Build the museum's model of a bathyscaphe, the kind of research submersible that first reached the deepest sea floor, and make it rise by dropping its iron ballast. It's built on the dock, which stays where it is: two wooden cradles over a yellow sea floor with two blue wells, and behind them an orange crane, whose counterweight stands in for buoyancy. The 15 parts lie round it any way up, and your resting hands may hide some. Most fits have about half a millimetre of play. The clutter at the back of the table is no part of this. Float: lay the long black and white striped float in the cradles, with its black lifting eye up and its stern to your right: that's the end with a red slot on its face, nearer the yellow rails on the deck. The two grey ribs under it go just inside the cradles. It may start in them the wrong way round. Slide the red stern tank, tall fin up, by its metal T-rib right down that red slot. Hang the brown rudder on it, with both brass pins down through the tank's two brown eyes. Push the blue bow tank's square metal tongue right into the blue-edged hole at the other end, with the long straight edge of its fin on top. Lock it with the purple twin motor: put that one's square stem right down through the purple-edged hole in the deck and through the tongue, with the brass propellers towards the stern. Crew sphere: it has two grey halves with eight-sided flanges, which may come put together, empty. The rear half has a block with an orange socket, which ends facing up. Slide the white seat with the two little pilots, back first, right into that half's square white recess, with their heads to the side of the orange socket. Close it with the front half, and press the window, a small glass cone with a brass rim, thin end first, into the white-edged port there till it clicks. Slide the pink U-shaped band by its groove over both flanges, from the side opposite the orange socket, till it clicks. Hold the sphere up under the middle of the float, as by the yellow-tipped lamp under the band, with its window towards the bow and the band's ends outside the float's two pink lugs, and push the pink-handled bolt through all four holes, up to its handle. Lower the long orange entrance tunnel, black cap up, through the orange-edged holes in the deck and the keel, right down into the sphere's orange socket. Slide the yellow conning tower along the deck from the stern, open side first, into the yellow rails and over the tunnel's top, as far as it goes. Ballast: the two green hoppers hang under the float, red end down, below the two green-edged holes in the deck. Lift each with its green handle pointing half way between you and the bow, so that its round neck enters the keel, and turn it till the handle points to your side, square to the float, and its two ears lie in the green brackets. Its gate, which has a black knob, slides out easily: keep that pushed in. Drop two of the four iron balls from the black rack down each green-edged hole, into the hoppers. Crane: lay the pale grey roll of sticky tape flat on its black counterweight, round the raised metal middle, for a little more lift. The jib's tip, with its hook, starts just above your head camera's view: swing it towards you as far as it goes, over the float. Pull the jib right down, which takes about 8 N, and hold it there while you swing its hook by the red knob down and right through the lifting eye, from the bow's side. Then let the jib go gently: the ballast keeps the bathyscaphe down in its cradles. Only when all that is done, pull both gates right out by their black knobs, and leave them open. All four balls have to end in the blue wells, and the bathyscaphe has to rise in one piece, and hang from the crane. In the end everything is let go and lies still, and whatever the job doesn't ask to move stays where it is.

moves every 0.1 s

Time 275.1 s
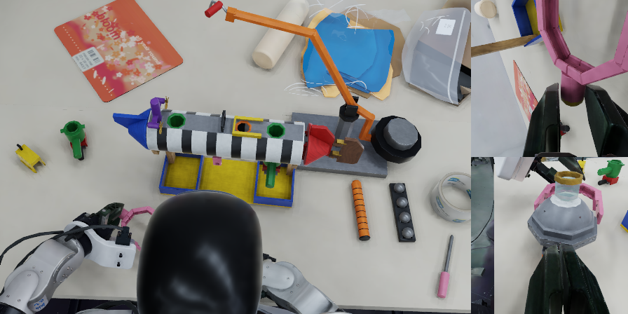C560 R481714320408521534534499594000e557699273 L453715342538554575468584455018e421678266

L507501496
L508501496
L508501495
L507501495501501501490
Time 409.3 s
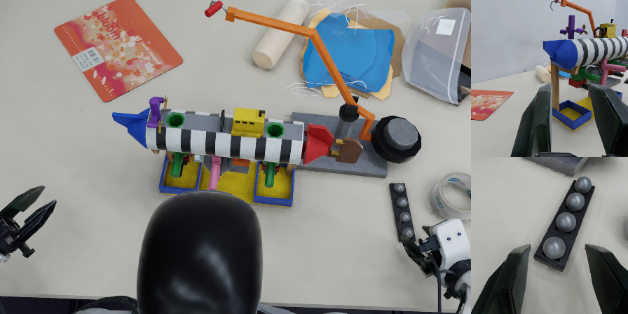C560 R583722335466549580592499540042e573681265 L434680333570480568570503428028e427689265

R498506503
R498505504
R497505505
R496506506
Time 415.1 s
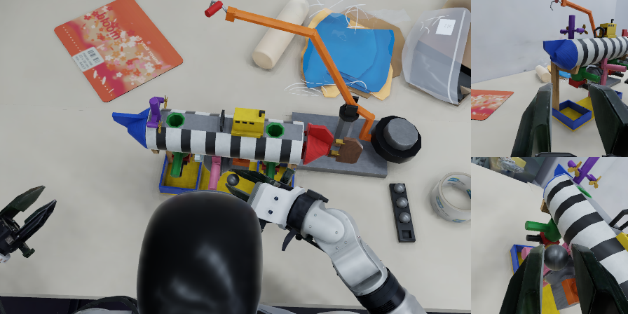C560 R501679340417513554541450576020e566691284 L434680333570480568570502428028e427689265

R466470518486489487500
R467476525483491487500
R471488530481496489500
R476497530481499491500
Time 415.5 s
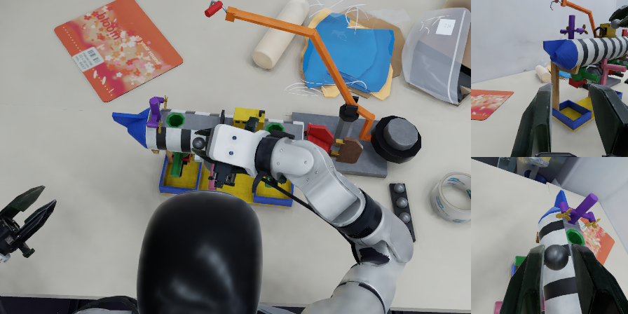C560 R487666348414534539523457587020e556674313 L434680333570480568570502428028e427689265

R481501528484501493500
R486499522489501495500
R489500519492502497500
R491500517494502498500
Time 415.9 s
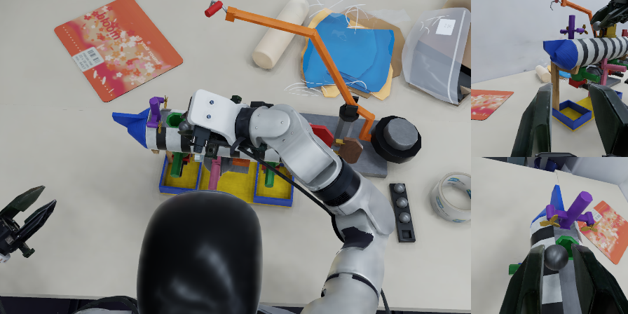C560 R482667355417544533521470593020e549667319 L434680333570480568570502428028e427689265

R491499515496502498500
R492497513497502498500
R492496510
R493495509499501499500
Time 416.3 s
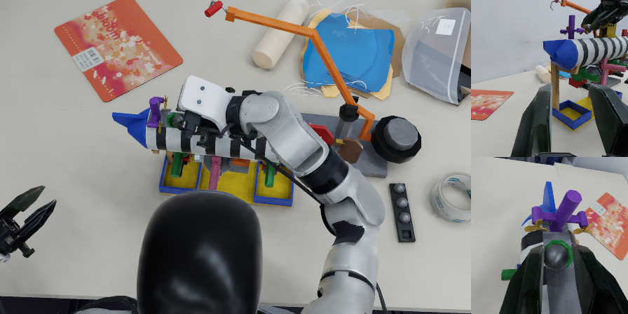C560 R480668359419548533523475594020e545664321 L434680333570480568570502428028e427689265

R493495508499500500500
R493494507499500500500
R493494507500500499500
R494493505
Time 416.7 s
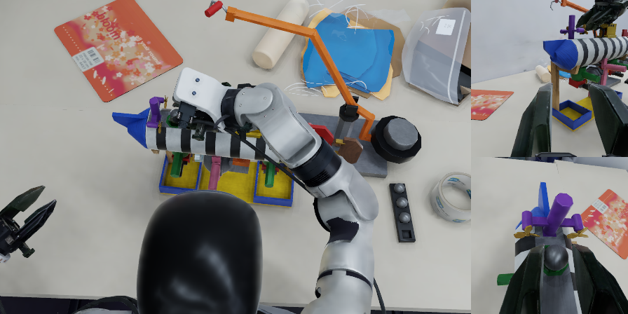C560 R478668362419550532524479595020e543662322 L434680333570480568570502428028e427689265

R496494503
R497494501
R496492500
R497493500
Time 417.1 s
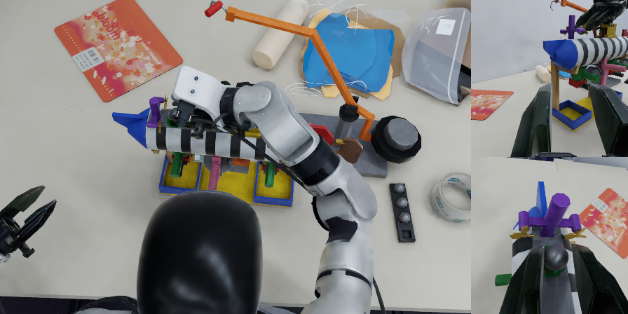C560 R478668362420550532524478595020e543662322 L434680333570480568570502428028e427689265

R497493500
R498494500
R498496500
R499498500
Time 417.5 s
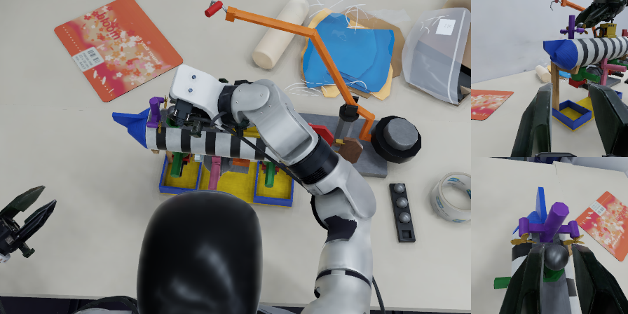C560 R478667362419550532523477594020e542661322 L434680333570480568570502428028e427689265

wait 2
R500500500
R500502500
R500504500
R500505500500501501500
R500506500
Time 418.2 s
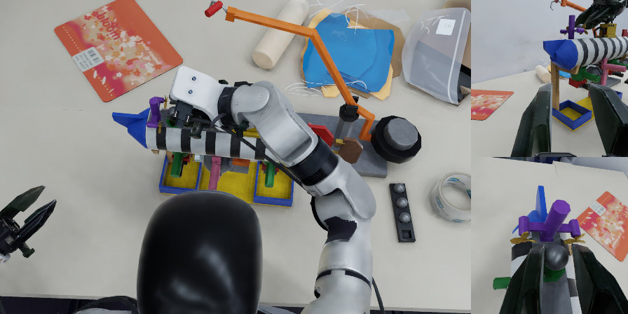C560 R478668362419549532524476594020e542662322 L434680333570480568570502428028e427689265

R500506500
R501504500
R500502500
hold
